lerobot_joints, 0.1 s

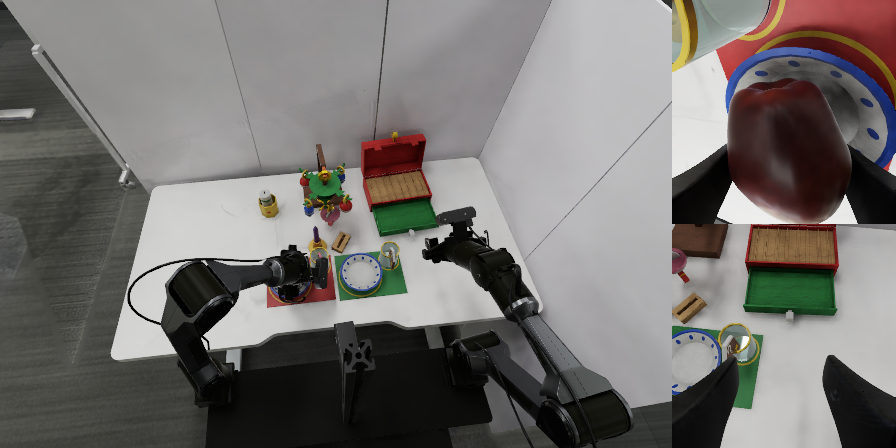R joints 12 49 -33 -1 34 3, 244 -259 228, 69 12 -71, 18 -98 0, 60. L joints -53 103 -50 37 46 19, 265 132 55, 37 28 -89, -93 11 -35, 71. Camera -181 10 975, 55 -2 -84, -7 -100 -1
{"right_j1.pos": 12.1, "right_j2.pos": 48.8, "right_j3.pos": -33.3, "right_j4.pos": -0.9, "right_j5.pos": 34.2, "right_j6.pos": 3.0, "right_grip.pos": 60, "left_j1.pos": -52.6, "left_j2.pos": 103.1, "left_j3.pos": -49.7, "left_j4.pos": 36.8, "left_j5.pos": 46.0, "left_j6.pos": 19.0, "left_grip.pos": 72}

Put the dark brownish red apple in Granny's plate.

{"right_j1.pos": 12.2, "right_j2.pos": 48.8, "right_j3.pos": -33.3, "right_j4.pos": -0.9, "right_j5.pos": 34.2, "right_j6.pos": 3.0, "right_grip.pos": 61, "left_j1.pos": -52.8, "left_j2.pos": 103.1, "left_j3.pos": -48.6, "left_j4.pos": 37.7, "left_j5.pos": 46.0, "left_j6.pos": 18.8, "left_grip.pos": 31}
